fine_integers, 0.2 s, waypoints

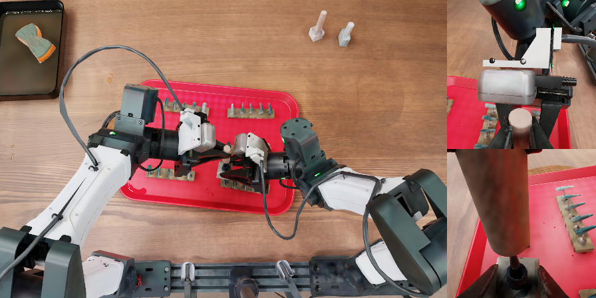R 222 20 81, 9 91 -40, 97 -18 -17, 27. L 233 31 171, -4 -93 -35, -100 0 10, 13. Camera 20 34 891, 29 -1 -96, -3 -100 0
22151,2025,8126,-16923,-12578,-9371,2738,23288,3135,17092,14963,-14038,9275,1269

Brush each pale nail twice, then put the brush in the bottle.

22137,2015,8101,-16935,-12573,-9354,0,23484,3231,16546,15145,-13869,9098,0
